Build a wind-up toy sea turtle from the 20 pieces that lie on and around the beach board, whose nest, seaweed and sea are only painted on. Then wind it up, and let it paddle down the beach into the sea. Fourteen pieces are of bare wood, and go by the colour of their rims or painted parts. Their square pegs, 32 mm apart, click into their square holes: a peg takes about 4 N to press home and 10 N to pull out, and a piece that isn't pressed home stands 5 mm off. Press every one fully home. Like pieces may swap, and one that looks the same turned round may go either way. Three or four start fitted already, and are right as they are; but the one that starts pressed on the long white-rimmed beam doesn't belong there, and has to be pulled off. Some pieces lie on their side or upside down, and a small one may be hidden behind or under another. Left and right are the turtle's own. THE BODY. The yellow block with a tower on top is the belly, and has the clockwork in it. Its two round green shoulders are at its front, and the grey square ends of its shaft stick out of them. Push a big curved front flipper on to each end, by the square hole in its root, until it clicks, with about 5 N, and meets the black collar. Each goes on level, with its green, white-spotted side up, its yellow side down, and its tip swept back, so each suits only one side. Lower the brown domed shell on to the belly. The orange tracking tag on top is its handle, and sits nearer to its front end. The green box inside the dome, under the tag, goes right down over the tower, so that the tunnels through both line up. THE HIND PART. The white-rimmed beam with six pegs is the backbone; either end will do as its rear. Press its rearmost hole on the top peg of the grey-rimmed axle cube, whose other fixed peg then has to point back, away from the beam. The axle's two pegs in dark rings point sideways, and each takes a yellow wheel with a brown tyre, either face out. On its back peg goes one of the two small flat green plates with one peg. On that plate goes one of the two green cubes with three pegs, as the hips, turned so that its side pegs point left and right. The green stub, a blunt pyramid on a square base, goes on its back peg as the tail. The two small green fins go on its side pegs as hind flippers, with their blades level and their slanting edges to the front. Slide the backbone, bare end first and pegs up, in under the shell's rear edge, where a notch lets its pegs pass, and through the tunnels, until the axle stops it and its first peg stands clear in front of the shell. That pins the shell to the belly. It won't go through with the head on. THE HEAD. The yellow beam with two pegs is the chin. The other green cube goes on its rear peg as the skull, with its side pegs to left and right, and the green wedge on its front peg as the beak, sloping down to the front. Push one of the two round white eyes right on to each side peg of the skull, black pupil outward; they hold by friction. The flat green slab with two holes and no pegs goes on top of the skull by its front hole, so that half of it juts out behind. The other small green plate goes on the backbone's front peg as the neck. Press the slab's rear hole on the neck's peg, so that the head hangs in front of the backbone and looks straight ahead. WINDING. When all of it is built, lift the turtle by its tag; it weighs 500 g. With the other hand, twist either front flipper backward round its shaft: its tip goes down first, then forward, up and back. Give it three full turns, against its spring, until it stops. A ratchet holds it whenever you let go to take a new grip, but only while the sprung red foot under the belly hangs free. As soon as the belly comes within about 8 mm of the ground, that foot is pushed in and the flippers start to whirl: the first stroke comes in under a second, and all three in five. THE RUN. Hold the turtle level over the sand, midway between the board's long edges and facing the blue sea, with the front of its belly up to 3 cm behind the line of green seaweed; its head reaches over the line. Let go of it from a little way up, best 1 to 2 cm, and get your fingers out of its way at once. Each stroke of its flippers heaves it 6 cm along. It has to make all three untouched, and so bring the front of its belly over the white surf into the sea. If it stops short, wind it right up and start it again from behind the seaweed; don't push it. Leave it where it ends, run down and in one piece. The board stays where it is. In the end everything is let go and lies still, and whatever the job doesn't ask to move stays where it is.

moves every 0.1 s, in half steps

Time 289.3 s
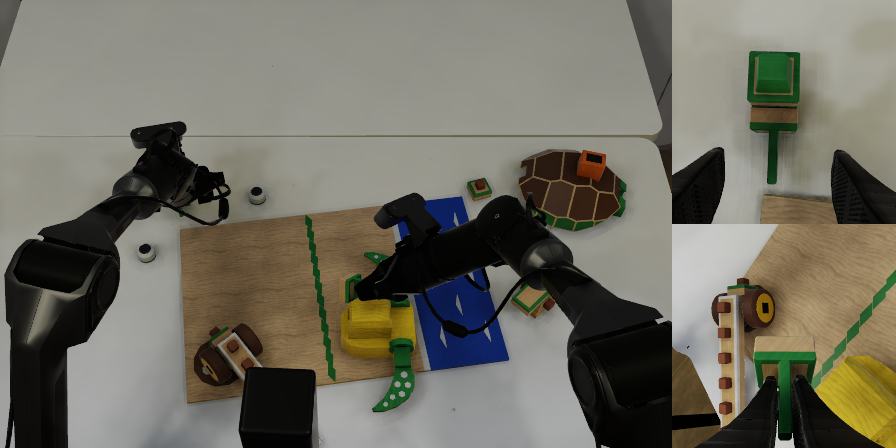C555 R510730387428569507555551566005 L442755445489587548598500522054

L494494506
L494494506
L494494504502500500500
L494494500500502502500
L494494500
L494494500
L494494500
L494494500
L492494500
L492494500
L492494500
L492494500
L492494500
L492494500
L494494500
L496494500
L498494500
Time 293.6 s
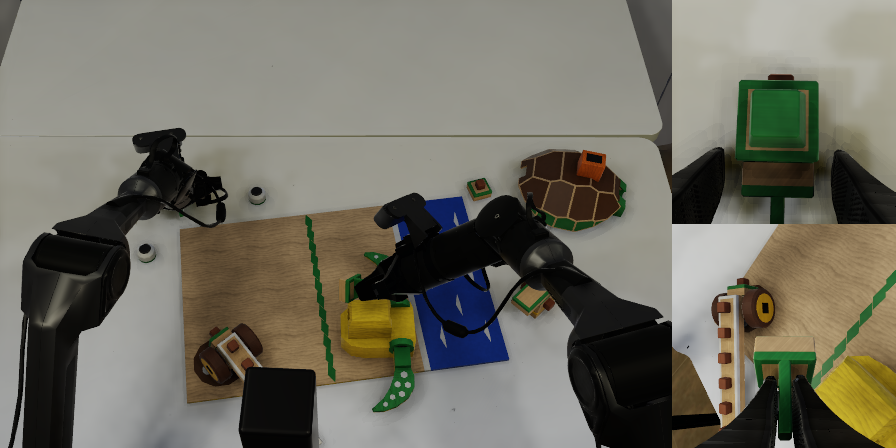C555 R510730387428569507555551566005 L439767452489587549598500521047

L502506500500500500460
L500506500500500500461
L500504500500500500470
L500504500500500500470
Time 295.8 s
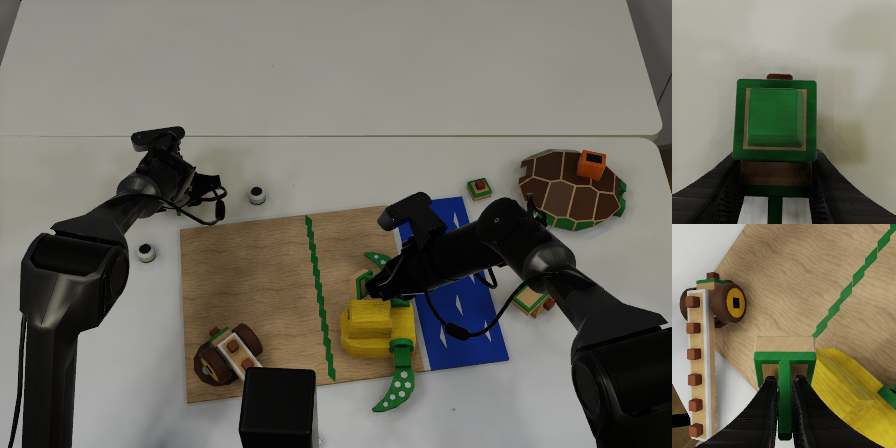C555 R515733390437576515563539567005 L438764452488587548598501522031

R564536534524516461495 L521430481500516500490
R566528538526514462495 L530432466498526502490
R564516540530512464495 L543436453498540506490
R562508543534512466495 L551442449500546506490
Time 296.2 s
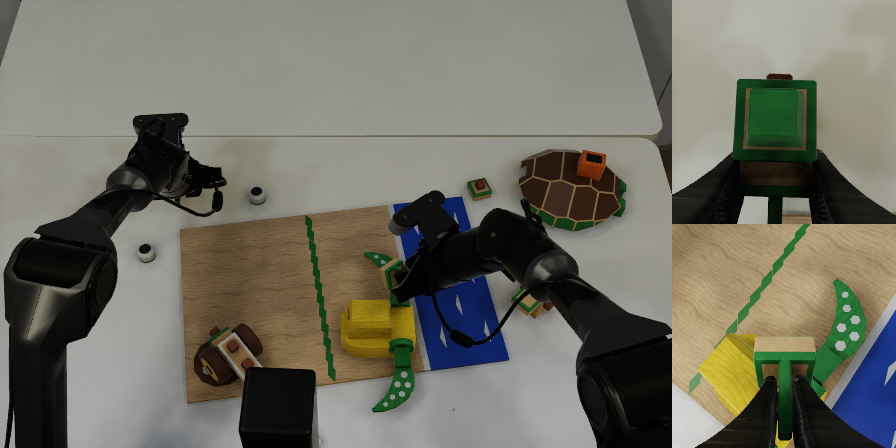C555 R526736397455583532573514567005 L442753447494587549600503507031

R540504530523508477495 L540462464500534504490
R536494532525508481495 L538462462502534504490
R538488536531506478495 L539458454502538506490
R538476542539504478495 L545452441504546508490
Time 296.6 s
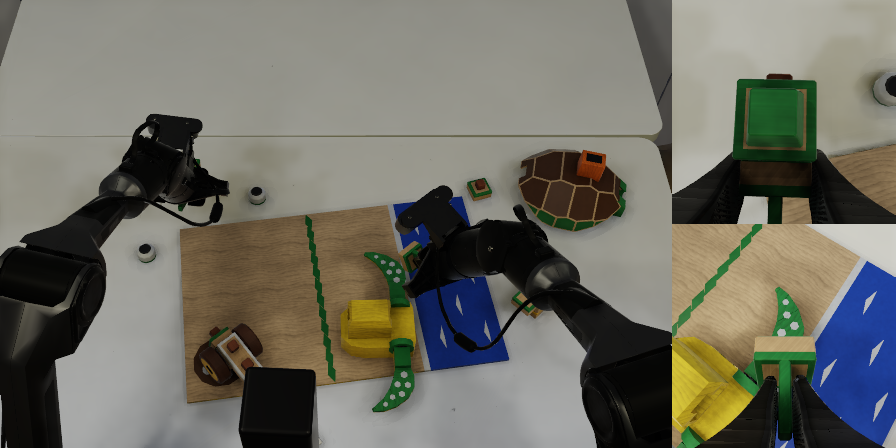C555 R532735402467582547575493565005 L447746440501587549599506487031

R537466546543502478495 L549446439506550506490
R526456543545498481495 L549448437508550506490
R518450541547496483495 L546450435508550506490
R502446538547492487495 L542454434510550507490
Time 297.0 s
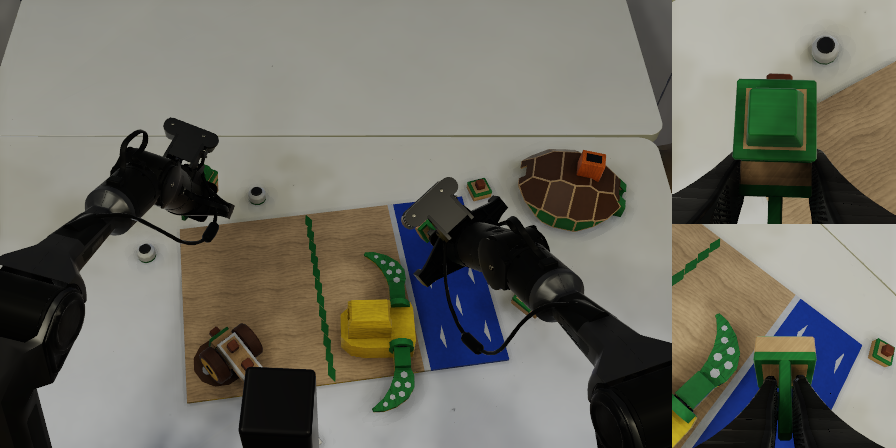C555 R536728410475570566572468562005 L453738429511586549591510461031

R492442535547488489495 L540456432510550507490
R472444528544482494495 L538458430512550507490
R457446522542478496495 L536460430514548507490
R441454511538472500495 L534464428514548507490
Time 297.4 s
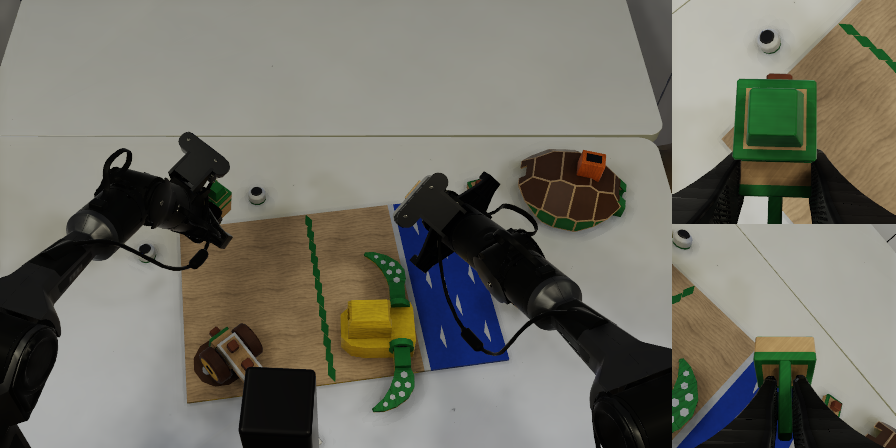C555 R532718415470553579563449558005 L458731417521584549577517438031

R428462504534468502495 L532466428516548507490
R419472489528462502495 L530468428516546505490
R415480477522458505495 L528472430518546505490
R439496477512468503495 L521480453514532503490
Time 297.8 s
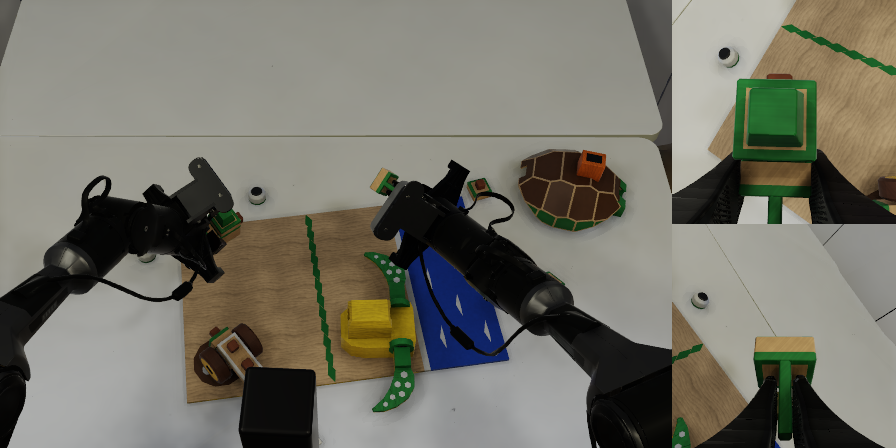C555 R520711414453538579552439560005 L462726405530582549558525422031

R438504469506468504495 L520482455514530503490
R434508460502464504495 L519482449514532503490
R444510463500470504495 L518484455512526503490
R441516453498466502495 L517486453514528503490
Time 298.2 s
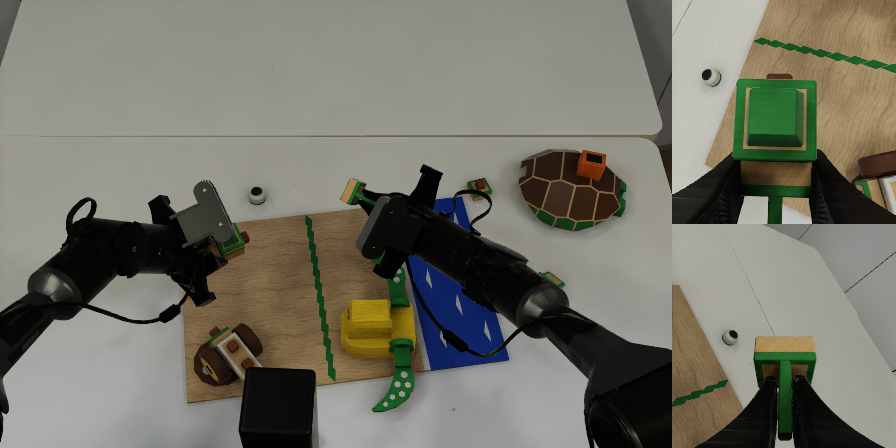C555 R511709408439534572541436565005 L464724398536579549544532416031

R439520445496464502495 L517488447516530503490
R447522451494468502495 L513490453514528503490
R449526443492466498495 L513490451516530503490
R450532435490464499495 L513490447518530503490
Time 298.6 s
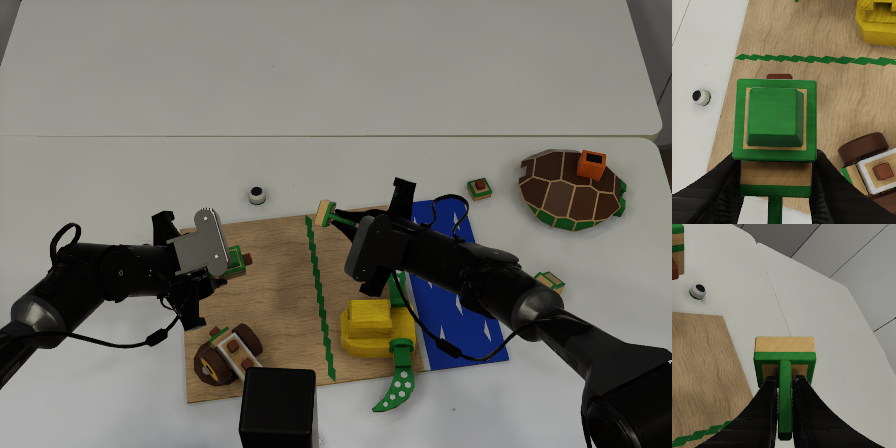C555 R502710400427534559528436572005 L465722389542577549529540413031

R459532442488468497495 L514492455516526503490
R462536434486466495495 L512494455516526503490
R464540428484464495495 L509494453518526503490
R470538436484470495495 L510496459516524503490
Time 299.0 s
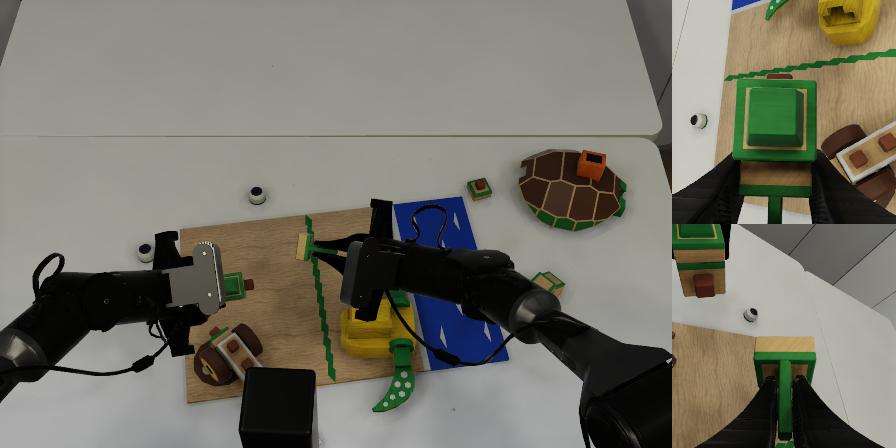C555 R496713390418538543512439578005 L466721381547573549513549414031

R472540435484472493495 L508496469512518501490
R477540441481476491495 L507496482508512500490
R481540445483478491495 L507498486506508498490
R486534459486484495495 L507498490504506498490
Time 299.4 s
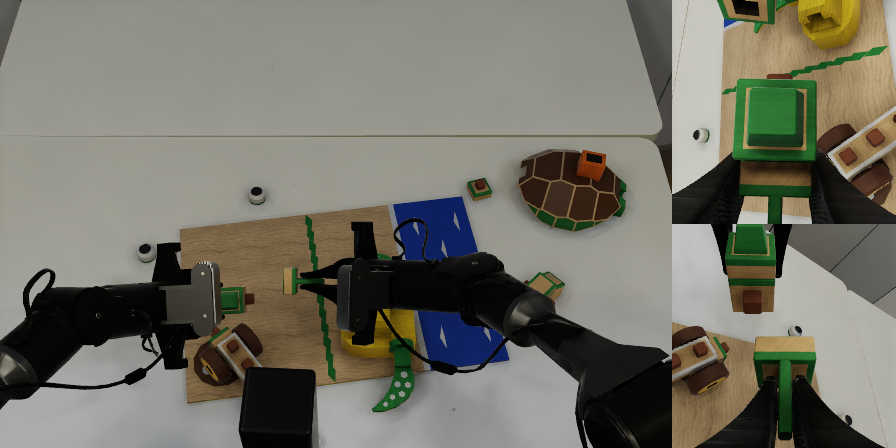C555 R492716381414543529499443582005 L466721378550572548506553415031

R483526475490490495495 L506500494
R477522483490494497495 L506498498
R475518489492496496495 L506498498
R478514497494498496495 L504498498
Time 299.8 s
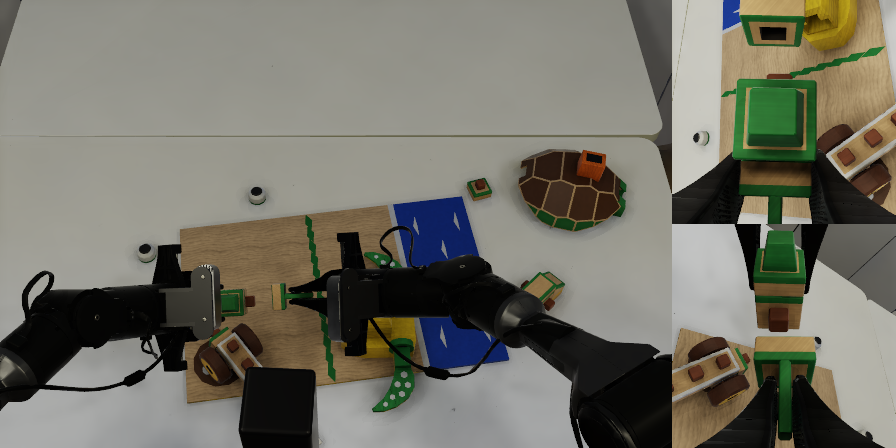C555 R489718378413545523494445583005 L466721377551572548505553415031

R482510503 L504498498
R484510507494504500495 L504500500
R488510507494506500495 L504500500
R492510506496506500495 L504500500
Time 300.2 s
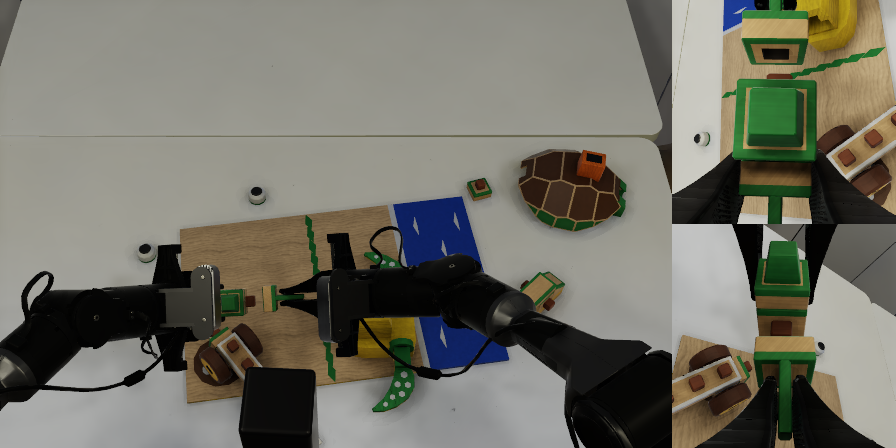C555 R486718377413545522493446584005 L466721377551571548505553416031

R496510508496506500495 L504502500500500500490
R498510508
R500510506
R502510502496502498495
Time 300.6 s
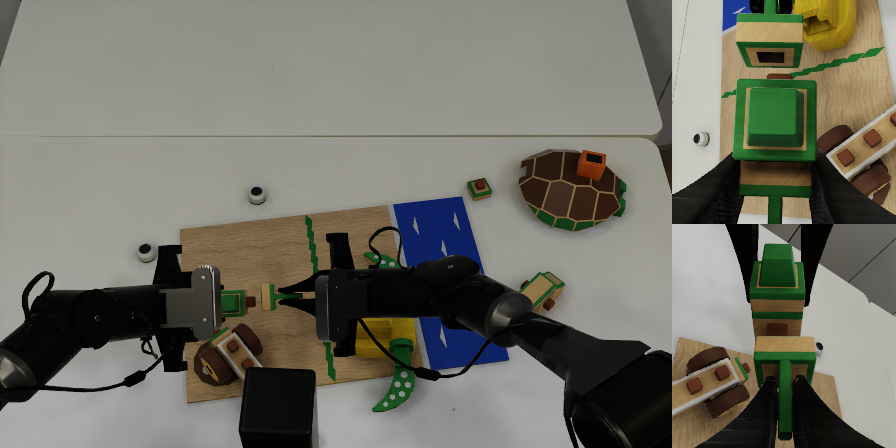C555 R486718378413544523494446584005 L466721377551572548505553415031

R502510500498500498495
R502510500
R502510500
R502510498
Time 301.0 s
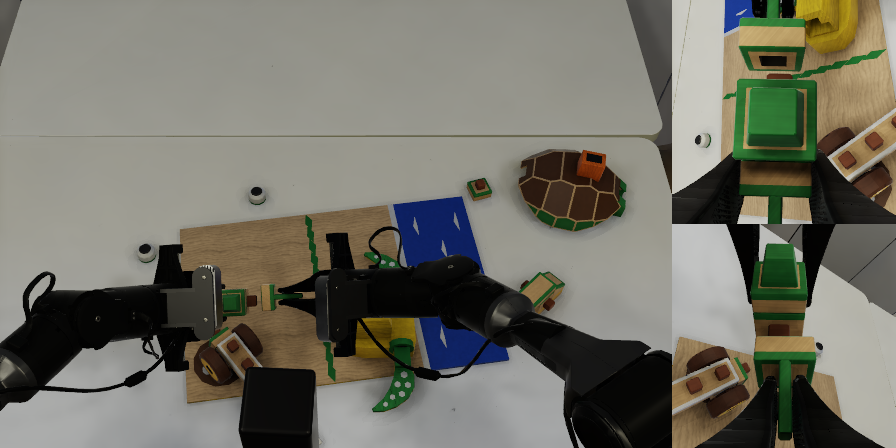C555 R486718378413544523494445584005 L467721377551571549505554416031

R500510498
R500510498
R500510498
R502510498
R502510500
R502510500
R500510498
R500510498
R500510498
R500510498
R502508500
R500504500
R500502500
hold
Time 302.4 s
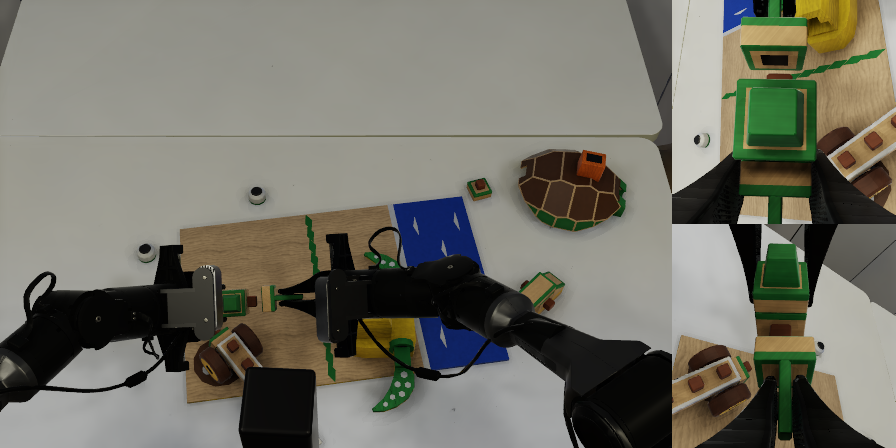C555 R486718377414545523494446584005 L467721377551571548505553416031

hold
hold
hold
hold
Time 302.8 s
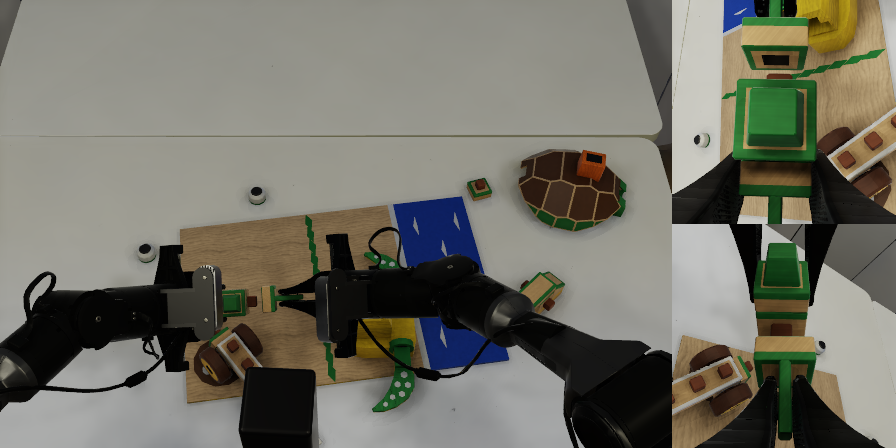C555 R486718377414545523494446584005 L467721377551571548505553416031

R500504506498488502495
R498508508500476506495
R498510506498470506495
R496512504500470506495
